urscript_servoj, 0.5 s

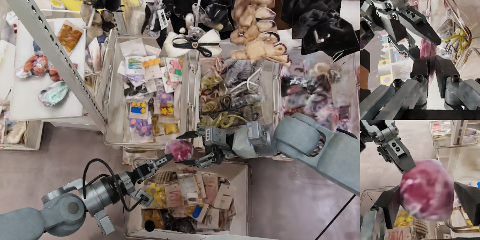R joints -16 41 -50 107 40 -9 -35, 319 88 243, -7 89 -46, 100 8 0, 64. L joints 81 -13 15 -118 62 7 -32, 302 101 251, 60 -79 -17, 3 23 -97, 10. Camera 103 64 1082, 34 3 -94, 10 -100 0
servoj([-0.2706, 0.7149, -0.8666, 1.8696, 0.7014, -0.1567, -0.6064]) # right
rq_move(94) # right
servoj([1.4223, -0.2302, 0.2554, -2.0641, 1.0785, 0.1278, -0.5503]) # left
rq_move(230) # left

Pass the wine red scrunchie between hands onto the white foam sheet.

servoj([-0.2600, 0.6049, -0.8416, 1.9029, 0.7322, -0.1118, -0.6732]) # right
rq_move(93) # right
servoj([1.5148, -0.0842, 0.2808, -2.0990, 0.9789, 0.2599, -0.6503]) # left
rq_move(255) # left
